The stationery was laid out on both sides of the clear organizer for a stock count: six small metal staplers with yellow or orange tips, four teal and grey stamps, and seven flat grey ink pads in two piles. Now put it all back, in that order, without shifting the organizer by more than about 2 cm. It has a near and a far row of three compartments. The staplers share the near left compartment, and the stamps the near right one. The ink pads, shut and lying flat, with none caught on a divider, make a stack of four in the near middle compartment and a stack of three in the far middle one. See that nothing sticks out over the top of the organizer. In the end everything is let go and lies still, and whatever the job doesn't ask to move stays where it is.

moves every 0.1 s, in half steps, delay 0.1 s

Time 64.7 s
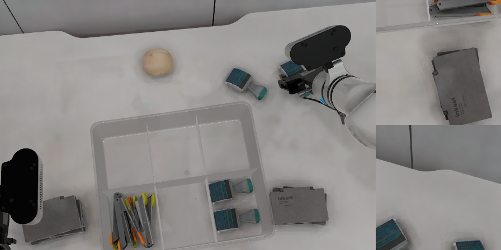C571 R550725355484582555591490541054e584627271 L424711280499600500509500400062e406596242

R500520502504500501500
R498510500502500500468
R500504500500500500468
R504500501500500500478
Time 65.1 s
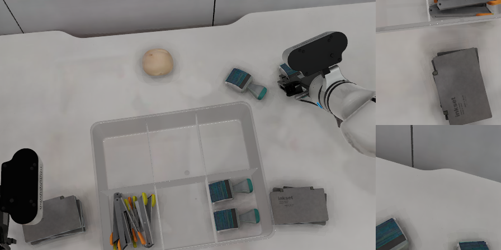C571 R550727356484581557591489541041e582629270 L424711280499600500509500400062e406596242

R502500500500502500485
R506500499500502498485
R508500500500500498485
R500476490500492500490
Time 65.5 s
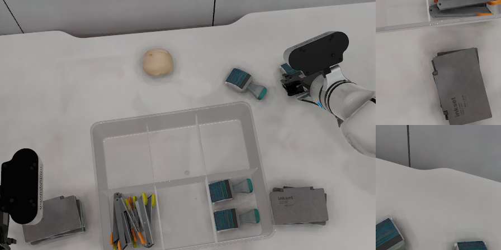C571 R550727356485581557591489540037e583628270 L424711280499600500509500400062e406596242

R494454478500488502490
R477440449499466504490
R465440420498448508490
R459440407498444512490
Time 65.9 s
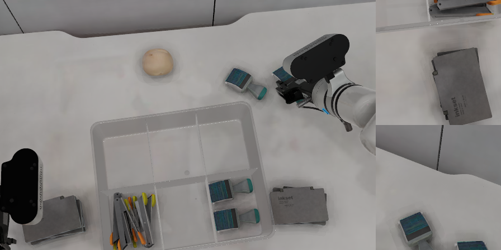C571 R544719347472581552582492557037e594622270 L424711280499600500509500400062e406596242

R461438415499448514490
R478458453500472510490
R472470444500470508490
R450468411506446503490
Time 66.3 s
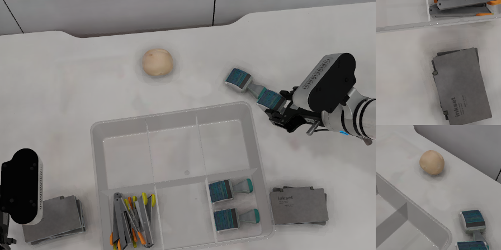C571 R536709331451578539558496582037e606614268 L424711280499600500509500400062e406596242

R441484383506438501490
R445502382513434494490
R442512387518438491490
R437512394524438492490
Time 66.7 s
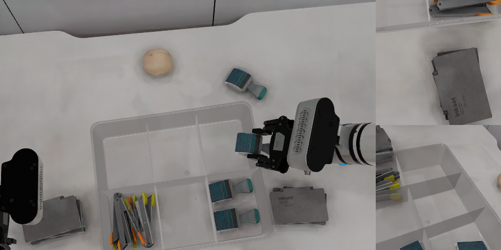C571 R524707310439577520515487598037e610616264 L424711280499600500509500400062e406596242

R450506423519452496490
R465502448511470498490
R484500477506486499490
R492498490502494500490
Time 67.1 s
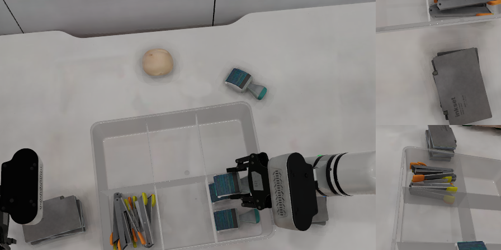C571 R516708296437577510486476596037e608617265 L424711280499600500509500400062e406596242

hold
hold
hold
hold
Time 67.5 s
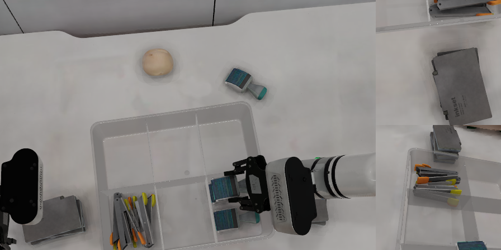C571 R516708295437577510484475596037e608618265 L424711280499600500509500400062e406596242

R498522498
R497542495
R497552493
R497548493
R498534498
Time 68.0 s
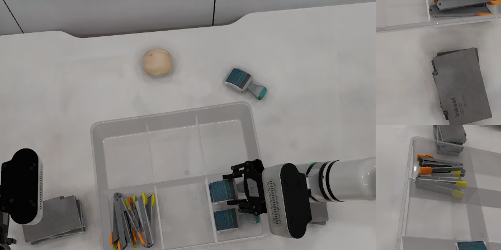C571 R515716295437577510484475595037e606623264 L424711280499600500509500400062e406596242

R498522498
R500510500498502500514
R502504498498502498508
R504500503500500498505
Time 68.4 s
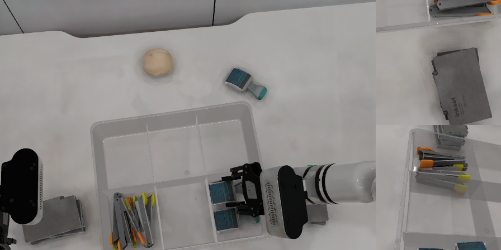C571 R515719295438578510485476596042e605626263 L424711280499600500509500400062e406596242

R504500503
R505474505
R507448507500502498500
R525452548499522494500
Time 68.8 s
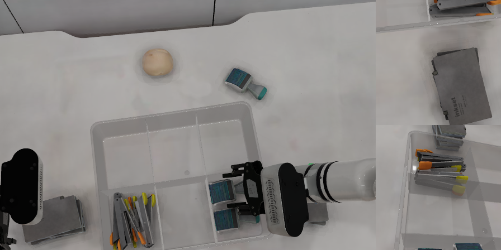C571 R516716295438578510486477596045e605624264 L424711280499600500509500400062e406596242

R546470586496540491500
R555482606496546489500
R554488610494550491500
R552494610492552490500
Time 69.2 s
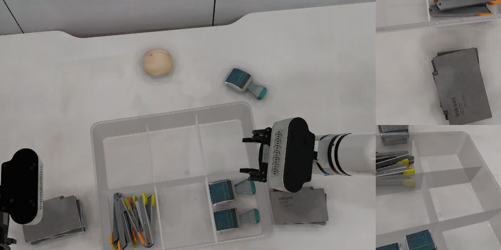C571 R524710312447582523514482597045e605615269 L424711280499600500509500400062e406596242

R553500608490554490500
R546516599492548490500
R541530592492546490500
R533534563493534493500
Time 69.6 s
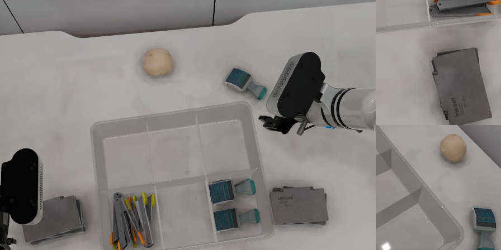C571 R536712334464587535549486586045e598614273 L424711280499600500509500400062e406596242

R521528541497522495500
R509518516496510497500
R500506502
R494500499
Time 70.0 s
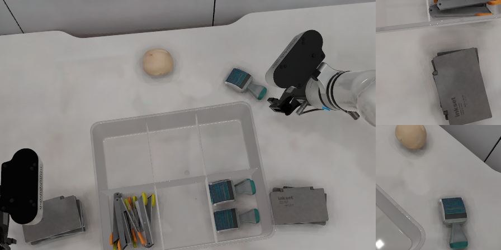C571 R540717342472589537560486579045e590617275 L424711280499600500509500400062e406596242

hold
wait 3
R484516509504498501500
R466534518509496504500
R459542512509498504500
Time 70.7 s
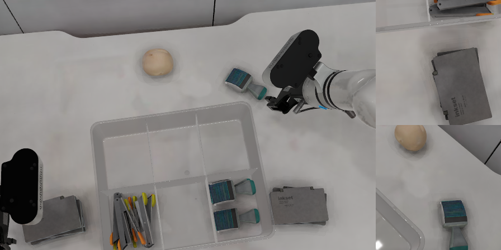C571 R538718344472588539559485579045e588619274 L424711280499600500509500400062e406596242

R466542508507500503500
R479534504506498501500
R485526501504500503500
R492522500504502501500
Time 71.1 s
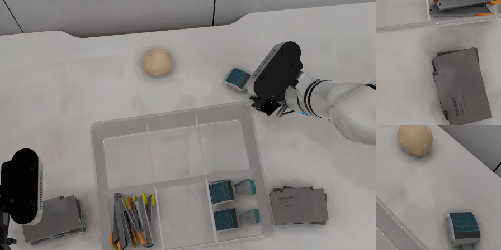C571 R533725346470585543559481579045e581626273 L424711280499600500509500400062e406596242

R496518501504502501500
R498510500502500500465
R504504501500502500465
R502500500500500500477
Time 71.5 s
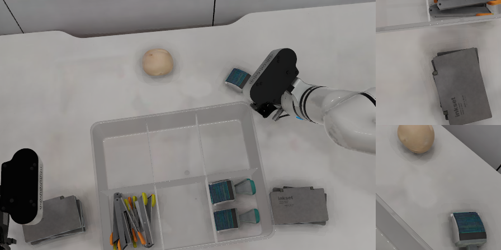C571 R532728346470584545559480578029e578628271 L424711280499600500509500400062e406596242

R502500500500500500486
R506500503500500498486
R507500503500500498486
R506468503
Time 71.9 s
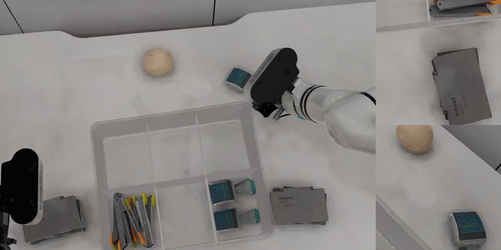C571 R532728347470584545559479578024e579627272 L424711280499600500509500400062e406596242

R502436500
R504408501505494497490
R509402494503492496490
R506426448500476492490
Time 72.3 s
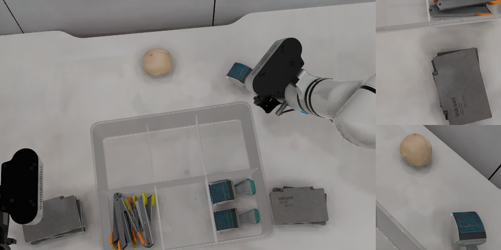C571 R532716344470585544559481578024e587618275 L424711280499600500509500400062e406596242

R503452409498466491490
R499480378494458489490
R500490376494456489490
R492496372494454489490
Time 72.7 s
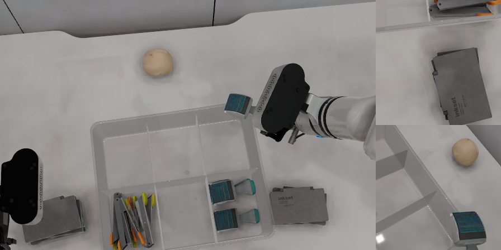C571 R530708324465588533536480591024e598608275 L424711280499600500509500400062e406596242

R490498372494456491490
R488498371494456491490
R488500373494456491490
R488498404495466493490
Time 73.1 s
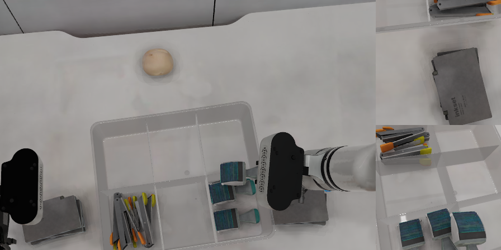C571 R528708297463592517504484599024e602604274 L424711280499600500509500400062e406596242

R489498433494478497490
R494498470498488500490
R498500487
hold
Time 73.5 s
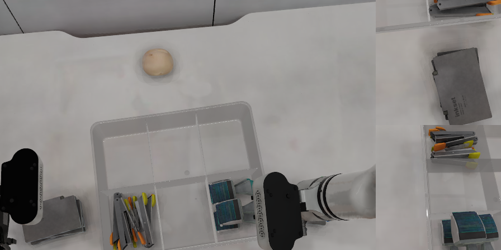C571 R526707286464593509490486599024e601604275 L424711280499600500509500400062e406597242

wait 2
R501522496 L498526498498502498500
R501544494 L497552495
R500552492 L499552494
R495548495 L503540496
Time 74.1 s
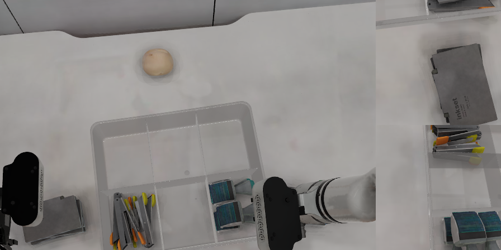C571 R527713286464593509489486598024e601607274 L424717280500600500508500400062e406600242

R496534499 L505520497502496500500
R498522500 L509508487500492502500
R498508502500500502514 L514500490500482500500
R502502502500500502511 L517498497500472500500e497510493
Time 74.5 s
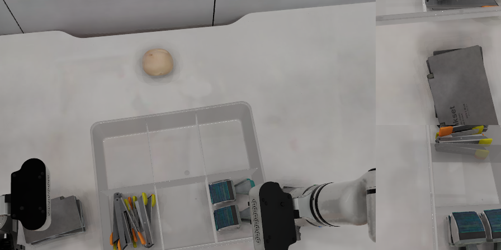C571 R526719286463593509489486598025e599612273 L425721278500600500514500401062e407603242

R504500503500500500509 L516498501502474500500e499512496
R505502505 L513504494500478500500
R507478503 L505502495498488500482
R511452504499500496500 L502500498500498500482
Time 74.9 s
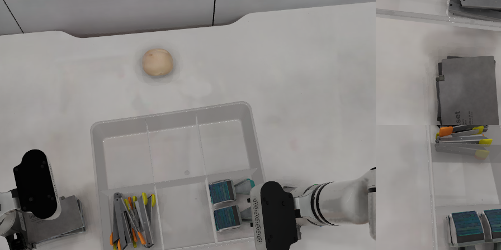C571 R526718286463592509489486598034e600610273 L428721278500600500531500405061e407605242

R547444511498494489529 L498500502500500500486
R580450519495490483529 L497500506500500502486
R605480526494492478519 L508472512501508504486
R606504529494492480500 L521444518503518505490
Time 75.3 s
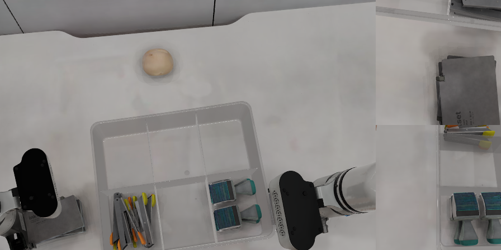C571 R537710286470595503481491598061e602599274 L429720278499600499531500405059e408604243

R608522523492492480500 L552434545507544507490
R596526519492494480500 L575438563510564514490
R569520513495496485500 L598448574511572514490
R545514511498496491500 L598458574511574514490
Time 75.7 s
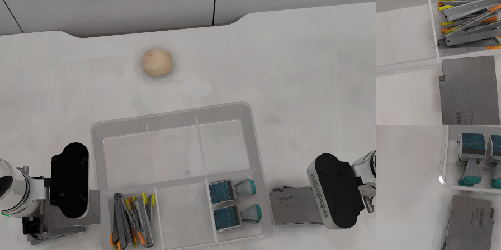C571 R557713291484599497472498596063e605596273 L440708287493600505498505400059e413598250

R521508506 L596472572510572514490
R508504502 L599484570510570514490
L601494570510572514490
L603498569510572512490
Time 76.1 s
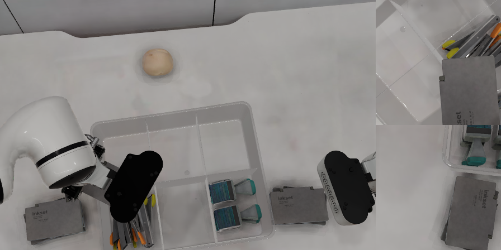C571 R562714292487599497471499596063e605597273 L458704301488598516447508415059e428598262

L603498567510570512490e576522527
L602500564510570512490e575524521
L598502560510568512490
L597500559510566512490
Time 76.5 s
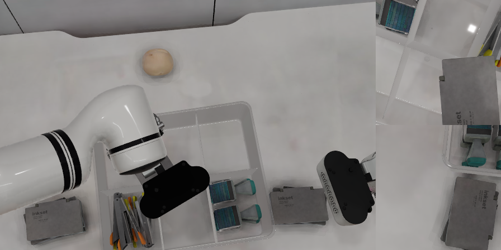C571 R561714292486599496471499596063e605597273 L478704314490595528412505453059e443601267

L574498547506550509490
L549500532505532507490
L524500515504514503490
L509500504
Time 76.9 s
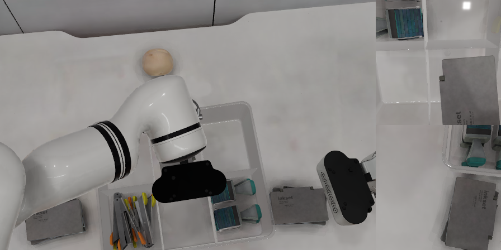C571 R561714292486599496471499596063e605597273 L490704323494594535401500483059e453603269

hold
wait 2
R498524498 L500518502500504502490
R499550496498502500500 L499538504500508502490
R501552494 L500552498
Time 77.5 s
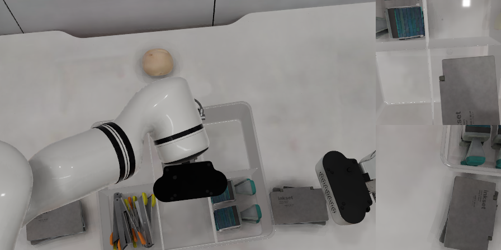C571 R561717292486599497472499596063e605599273 L490706324495593536401500486059e455605269

R498540498 L501556494
R495520493502504500500 L503556494e511552486
R495506485502508500500 L503554494e514554482
R489500484500516500500 L499544494
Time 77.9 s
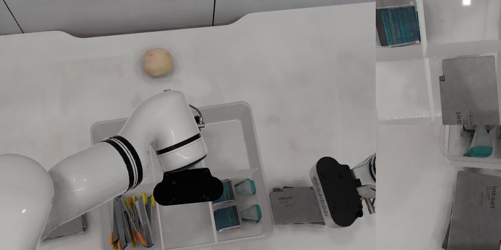C571 R561724291486599497475500597063e603605273 L491716324495593536401500488059e457612267

R485498491500528500500 L501530494
R483498493502524500500 L502512500500500498514
R485498493500520500500 L498504500500500500505
R491500496500510500481 L495500503
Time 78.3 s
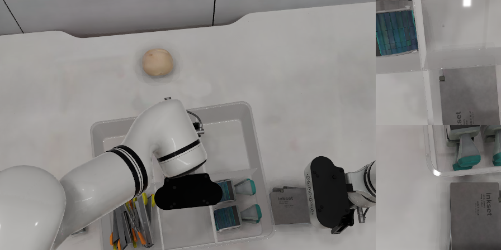C571 R558724289486599499494500600063e603604274 L491721324496593536401500488061e458617265

R494500497500502500481 L495500505500498500500
R498500500500498500486 L492472498500494500500
R500500502500500500486 L489446492500494500500
R500466502500500500486 L447450478498474498500e440470505
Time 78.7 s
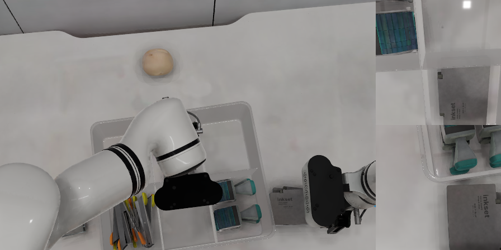C571 R558724289486599500497500600059e603603274 L490718323495594535401500485062e456615266

R498434502 L406466459495450495500e421480497
R485416505504490501490 L383484443493442497500
R477414506505480497490 L387484442493442495500
R446440508509456494490 L390486438493442495500
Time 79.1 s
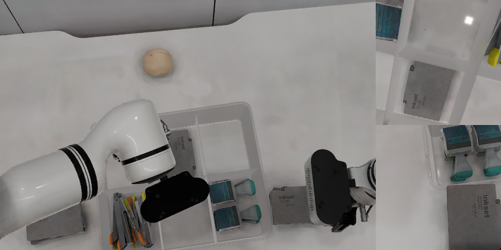C571 R556712288487599499493500600059e602596275 L474711313488595529412503453062e442610265

R422468513512436490490 L388488438491440494500
R403488506512430492490 L388496436491440492500
R399494507512430492490 L388502436493440493500
R401498505512430490490 L387510431491440494500e429482456
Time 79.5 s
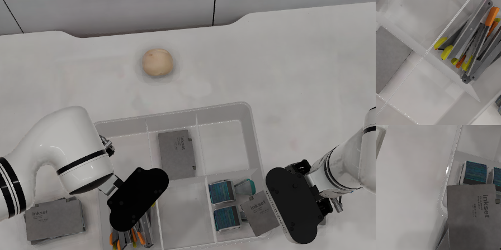C571 R541705291492600502452494587059e589592279 L454710301484597518440505420062e426608259

R399496507512430490490 L391514434491440492500e436482453
R399498505512430490490 L398516440493442493500
R402498503512432492490 L400518438493444495500
R402498501510430492490 L424516451493458495500
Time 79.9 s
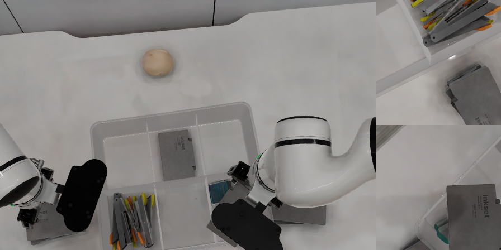C571 R522705293497600509415493552059e569594281 L433712288485599506478502403062e414605250

R404498504512432490490 L445510467496472497500
R404500502512434490490 L476504485498486498500
R406500500512434490490 L491502494
R432500503509452494490
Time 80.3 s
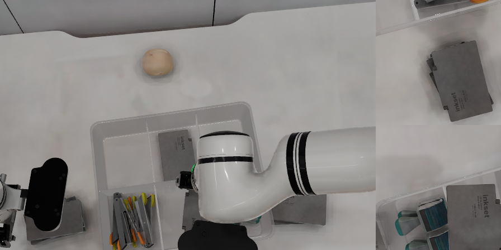C571 R503704295498599516400497504059e552597278 L424714282486599501494500400062e409605244

R455500503505468495490
R479500504503486496490
R492500498
hold
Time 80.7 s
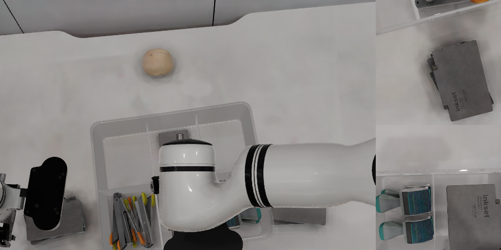C571 R495704295497598519401500485059e544599275 L424714282486599501495500400062e409605244

hold
hold
R502522500 L502526498
R502544500502498500490 L503552494
R500556498 L503552493
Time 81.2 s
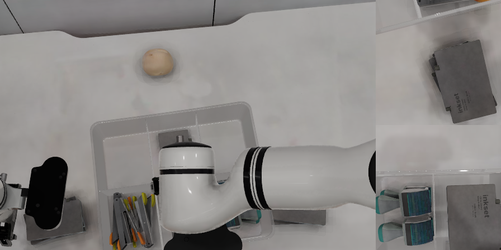C571 R495707296497598519401500484059e544600274 L424717283486599501495500400062e409607244

R497554495502500502490 L505540497
R497552495 L507520495500494500500
R497550495 L511506484500490502500
R498536498 L515500487500482500500
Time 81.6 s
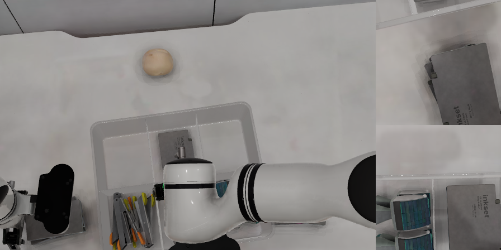C571 R495717296496598521401500484059e542607272 L425724281486599500499500400062e411612244

R498526498 L518500491500474500500
R498512500502500502514 L515500495500472500500
R500502502502500502505 L515500499500478500500
R499498504 L506498503500488500482
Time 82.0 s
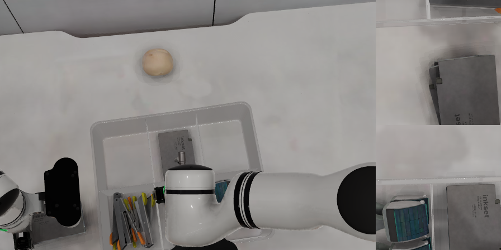C571 R494722295496598521401499485061e542611271 L428724279487599498517500401062e412613245

R500498508 L502498502500498500482
R507470503500506500500 L497498504500500502485
R514442501500510500500 L497498504500500502485
R552442504497534504500 L499470504500500500485
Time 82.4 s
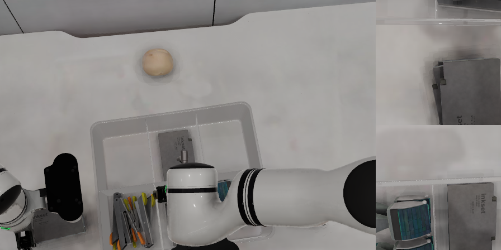C571 R496718295496598520401499487063e544608273 L428724280486599497520500402059e413613245

R589458505495558505500 L501440504
R609474505493564503500 L518430522503518505490
R606482502493566505500 L536436533505534507490
R606496500493566507500 L567456552507550507490
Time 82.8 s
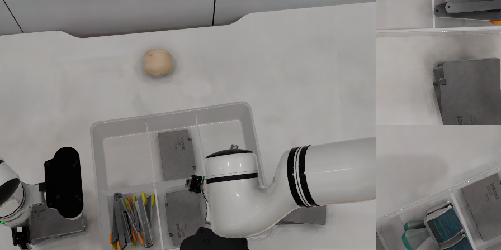C571 R512711294500599516404496528063e556600279 L431714281485599498513500401059e413608248

R608506498493566507500e583484514 L579474564506562509490e560482560
R609514497491566504500e582490508 L597484568507566507490e571486563
R603516495491566506500 L600482574509564506490
R603520491491570506500 L598482572509566508490
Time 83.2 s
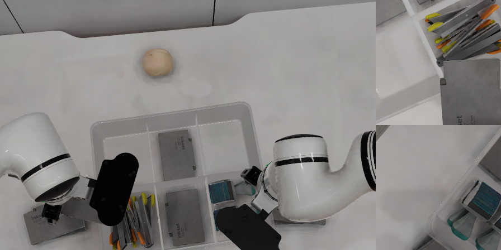C571 R533712292502599510429495570063e572597282 L447709293481598509470503405059e423604258

R608520490491570504500 L595486567508566510490
R603518493493566505500 L597490566507564507490
R603518493493566507500 L595492565507564507490
R578514495493548505500 L596494563507564507490
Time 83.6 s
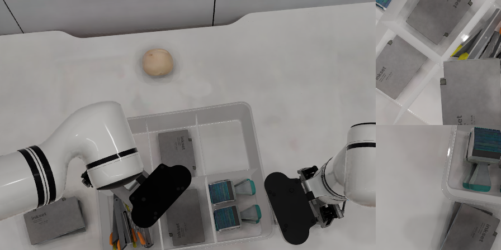C571 R553716291501600503471498596063e589598280 L465707306483596522429504429059e437604265

R556508496496532501500 L596498561507564507490
R522504500500516502500 L594498561507560505490
R508502502 L591500556507558505490
L565500541505542505490
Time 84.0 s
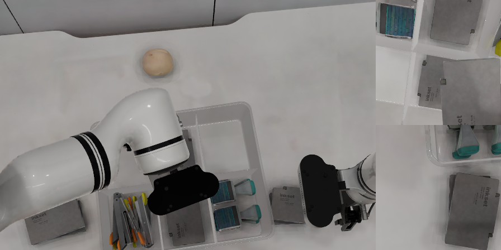C571 R562718290500600500491500600063e598598277 L483707319491594533405502468059e449605268

L542500526503526505490
L518498514502512502490
L507498505
hold
